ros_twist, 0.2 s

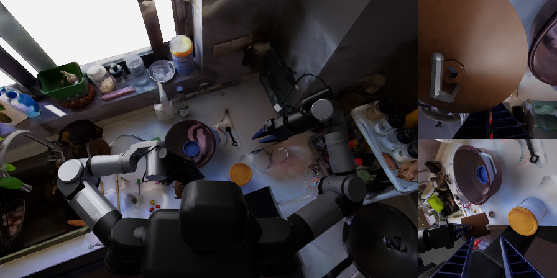R 378 -214 302, -5 70 -72, -14 -71 -69, 40. L 246 7 204, -4 -48 -88, 97 20 -15, 6. Camera 31 -7 1263, 34 -1 -94, 0 -100 2

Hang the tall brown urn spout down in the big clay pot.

right_twist: {linear: {x: 0.031, y: 0.129, z: 0.015}, angular: {x: 0.85, y: 0.53, z: -0.27}}
right_gripper: {position: 0.034}
left_twist: {linear: {x: 0.087, y: -0.011, z: 0.109}, angular: {x: -1.10, y: -0.07, z: 0.32}}
left_gripper: {position: 0.000}
